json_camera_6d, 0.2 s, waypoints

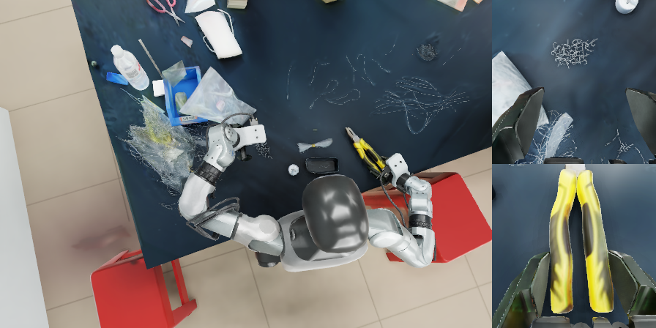R 447 -2 1037, -45 -48 75, 81 -58 11, 51. L 4 -58 929, 41 9 91, 15 97 -16, 74. Camera 1041, 1 -17 -99
{"right": {"position": [0.447, -0.002, 1.037], "rotation": [-0.380, -0.659, -0.649, 0.808, -0.578, 0.113], "gripper": 0.051}, "left": {"position": [0.004, -0.058, 0.929], "rotation": [0.899, -0.204, -0.386, 0.151, 0.975, -0.164], "gripper": 0.074}}

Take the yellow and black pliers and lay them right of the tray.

{"right": {"position": [0.449, 0.005, 1.046], "rotation": [-0.384, -0.668, -0.638, 0.810, -0.575, 0.114], "gripper": 0.010}, "left": {"position": [0.004, -0.058, 0.930], "rotation": [0.900, -0.203, -0.386, 0.150, 0.975, -0.164], "gripper": 0.075}}
